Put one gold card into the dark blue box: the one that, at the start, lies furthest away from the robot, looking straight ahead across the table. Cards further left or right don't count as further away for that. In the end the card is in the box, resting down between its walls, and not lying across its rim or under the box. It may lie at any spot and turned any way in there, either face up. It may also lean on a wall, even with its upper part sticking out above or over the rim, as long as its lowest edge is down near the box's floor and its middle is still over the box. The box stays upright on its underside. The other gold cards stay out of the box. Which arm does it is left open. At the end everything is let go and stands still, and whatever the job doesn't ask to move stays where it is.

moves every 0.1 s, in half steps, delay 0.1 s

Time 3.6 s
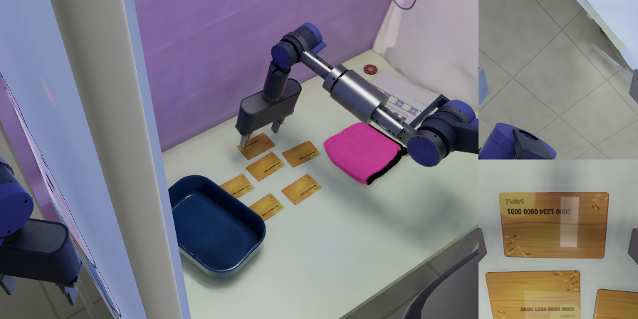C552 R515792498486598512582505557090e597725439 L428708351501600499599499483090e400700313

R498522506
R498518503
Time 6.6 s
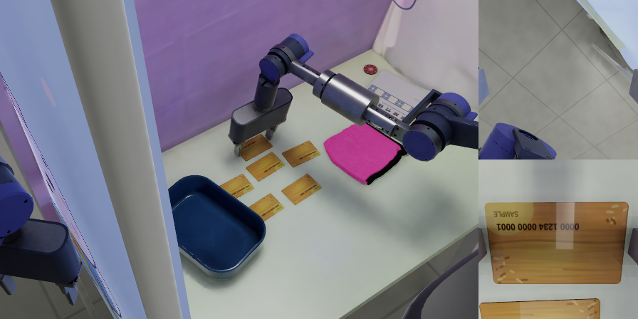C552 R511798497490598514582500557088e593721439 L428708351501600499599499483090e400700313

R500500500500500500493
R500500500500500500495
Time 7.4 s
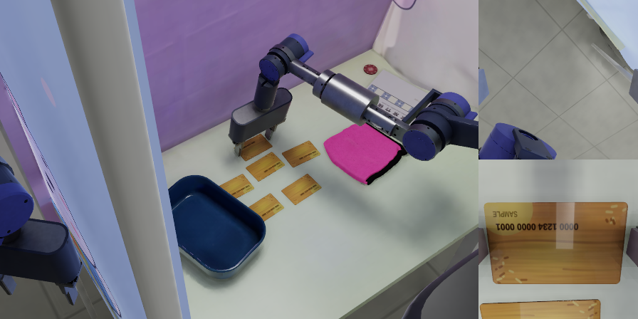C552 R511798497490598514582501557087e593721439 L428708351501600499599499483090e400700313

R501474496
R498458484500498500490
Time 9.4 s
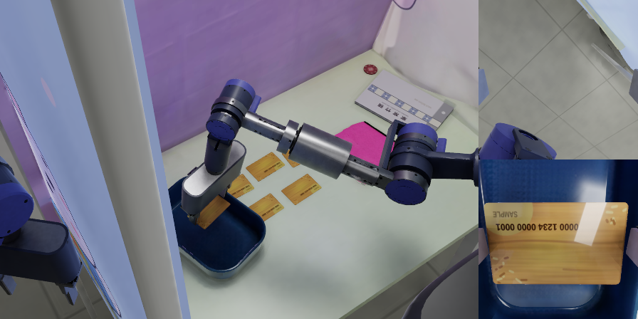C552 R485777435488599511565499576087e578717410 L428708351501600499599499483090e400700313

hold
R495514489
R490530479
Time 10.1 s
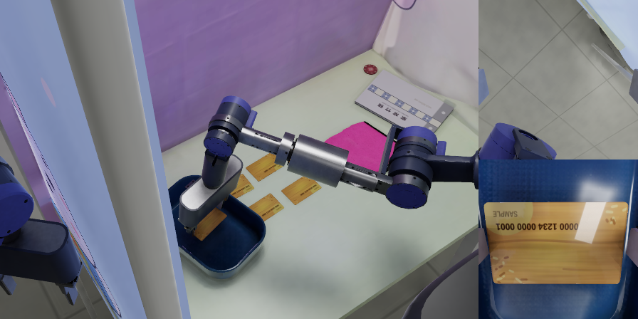C552 R483789433487598511565500576087e579718409 L428708351501600499599499483090e400700313

R500534500502500501490e507514504
R502524501e508512506
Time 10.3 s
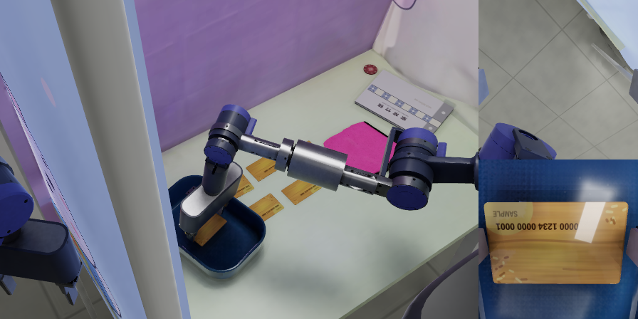C552 R483793433487598512565499576087e579719409 L428708351501600499599499483090e400700313

R502512501
hold
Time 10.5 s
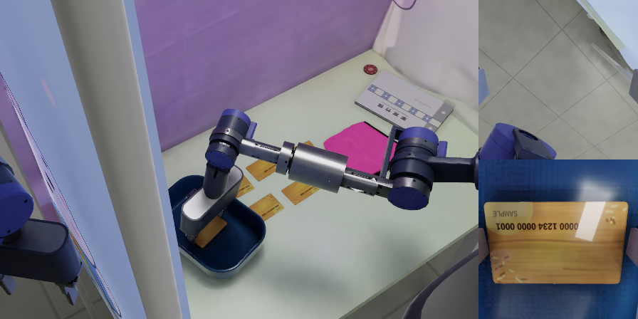C552 R483795433487598513565499576087e580720409 L428708351501600499599499483090e400700313

hold
hold
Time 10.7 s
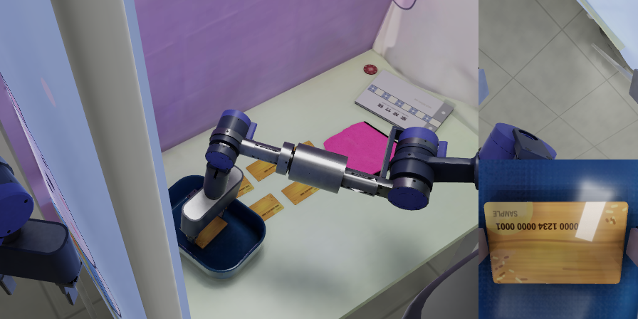C552 R483795433487598512565499576087e580720409 L428708351501600499599499483090e400700313

R500500500500500500514
hold
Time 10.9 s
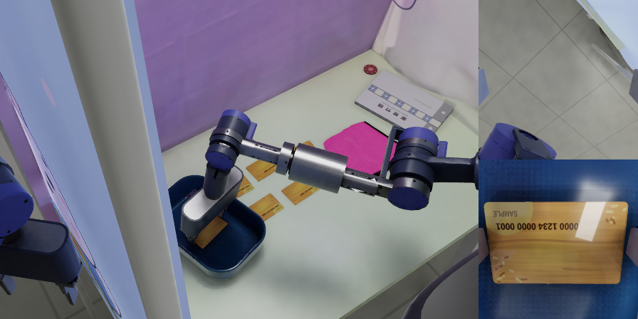C552 R483795433487598512565499576089e580720409 L428708351501600499599499483090e400700313

hold
hold
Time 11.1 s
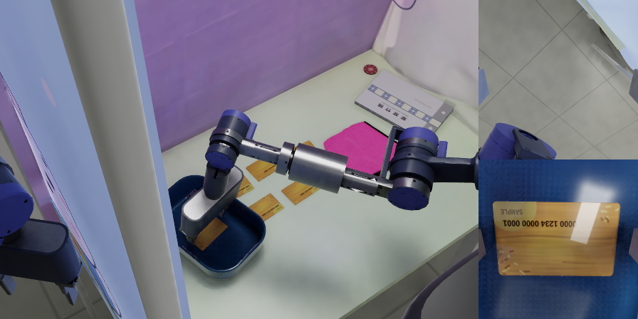C552 R483795433487598512565499576091e580720409 L428708351501600499599499483090e400700313

hold
hold
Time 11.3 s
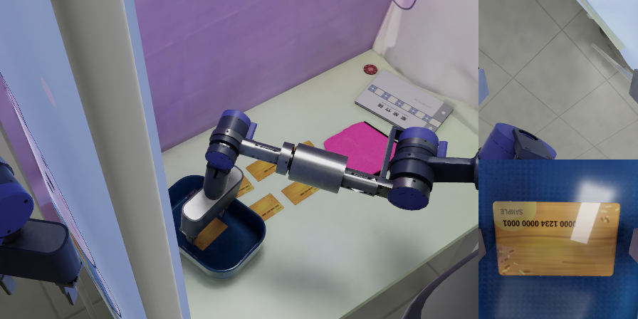C552 R483795433487598512565499576091e580720409 L428708351501600499599499483090e400700313

R500484500
R500466500
R500448500
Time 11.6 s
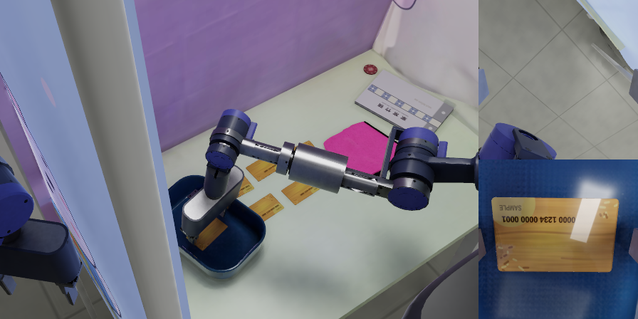C552 R484793432487598512565499576091e580720409 L428708351501600499599499483090e400700313

R500436500
R503420499
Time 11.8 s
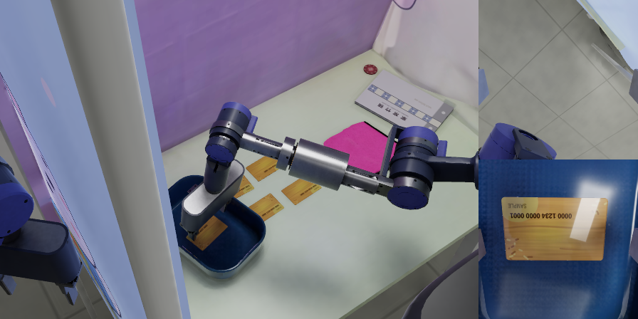C552 R484786433488598512565499576091e579719409 L428708351501600499599499483090e400700313

R508408498
R522414496
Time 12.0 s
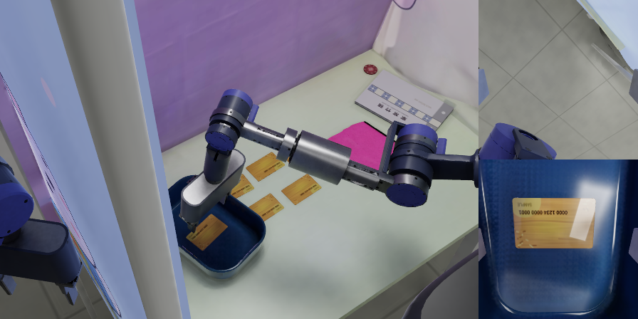C552 R485776432488598512565499576091e579718410 L428708351501600499599499483090e400700313

R536422493
R546448490e519528515
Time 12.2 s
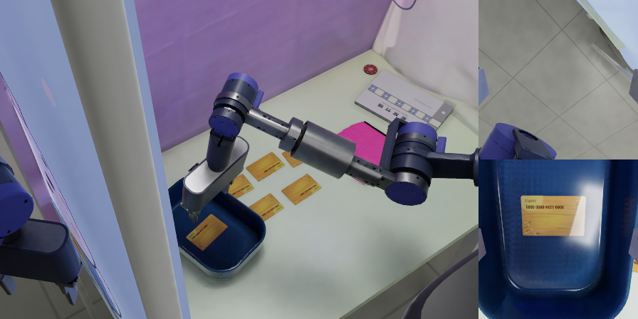C552 R488766431487598512565499576091e580719411 L428708351501600499599499483090e400700313

R551470488e526538515
R543486493
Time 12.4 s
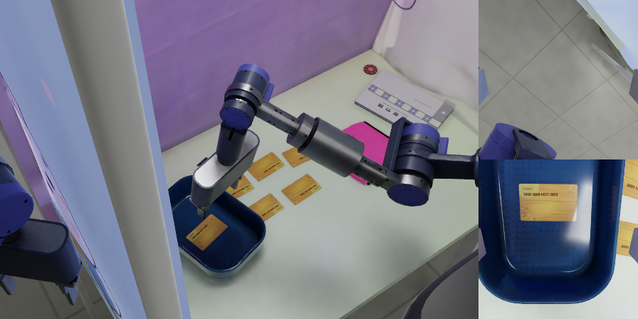C552 R494762430487598512565499576091e582722412 L428708351501600499599499483090e400700313

R533494493
R517496497
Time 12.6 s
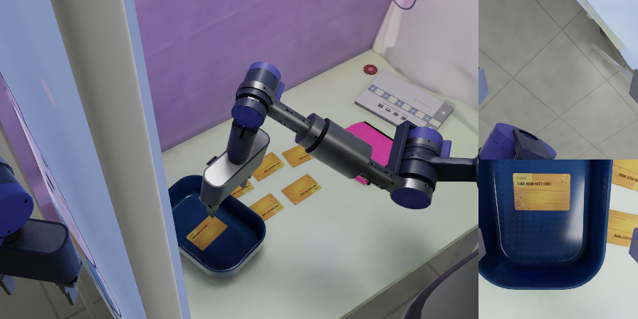C552 R497761429487598512565499576091e583725412 L428708351501600499599499483090e400700313

R504500501
hold
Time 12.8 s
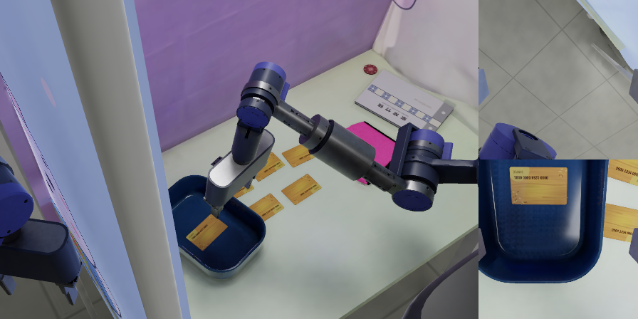C552 R498761429487598512565499576091e584725412 L428708351501600499599499483090e400700313

hold
hold
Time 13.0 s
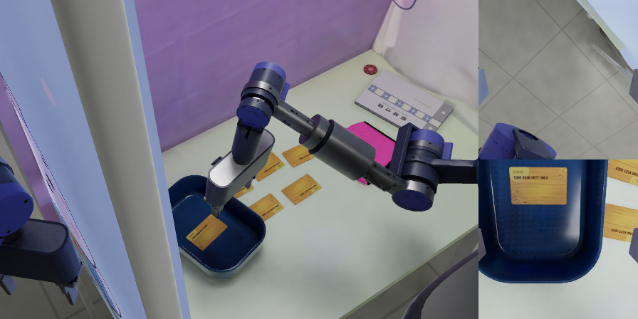C552 R498761429487598512565499576091e584725412 L428708351501600499599499483090e400700313

hold
hold
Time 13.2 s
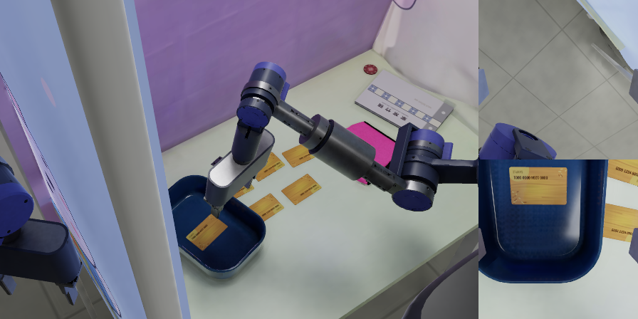C552 R498761429487598512565499576091e584725412 L428708351501600499599499483090e400700313

hold
hold
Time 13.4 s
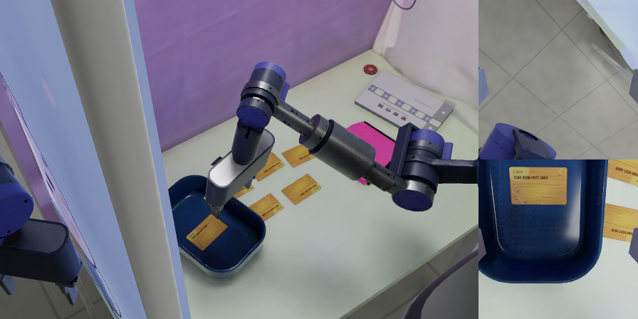C552 R498761429487598512565499576091e584725412 L428708351501600499599499483090e400700313

hold
hold
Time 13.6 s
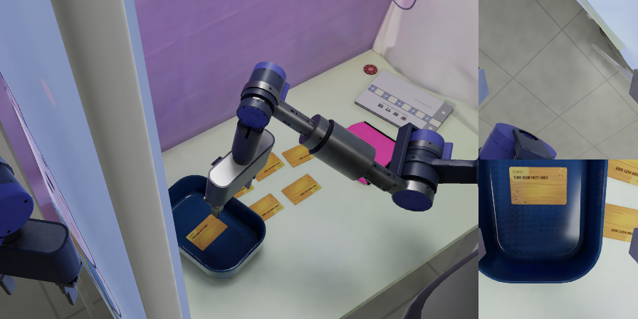C552 R498761429487598512565499576091e584725412 L428708351501600499599499483090e400700313

hold
hold
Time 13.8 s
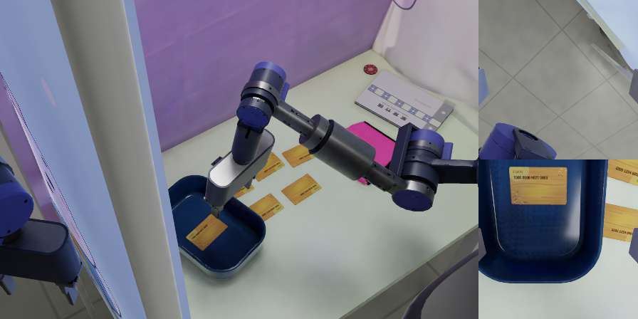C552 R498761429487598512565499576091e584725412 L428708351501600499599499483090e400700313

hold
hold
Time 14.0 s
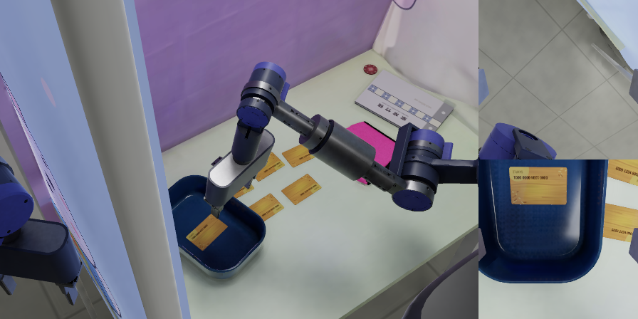C552 R498761429487598512565499576091e584725412 L428708351501600499599499483090e400700313

done
